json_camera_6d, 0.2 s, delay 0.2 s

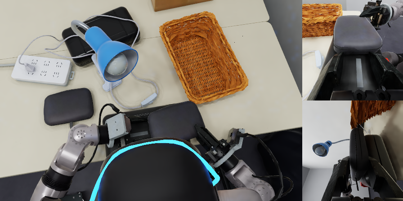R 126 80 618, -65 -71 27, 1 34 94, 31. L -16 81 616, 92 -6 39, 20 92 -34, 49. Camera 689, 0 -33 -94
{"right": {"position": [0.126, 0.080, 0.618], "rotation": [0.756, -0.619, 0.214, 0.014, 0.342, 0.940], "gripper": 0.031}, "left": {"position": [-0.016, 0.081, 0.616], "rotation": [0.338, -0.387, -0.858, 0.197, 0.920, -0.338], "gripper": 0.049}}

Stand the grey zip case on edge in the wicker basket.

{"right": {"position": [0.124, 0.078, 0.619], "rotation": [0.756, -0.619, 0.214, 0.018, 0.346, 0.938], "gripper": 0.000}, "left": {"position": [-0.019, 0.081, 0.616], "rotation": [0.338, -0.388, -0.857, 0.198, 0.920, -0.339], "gripper": 0.048}}
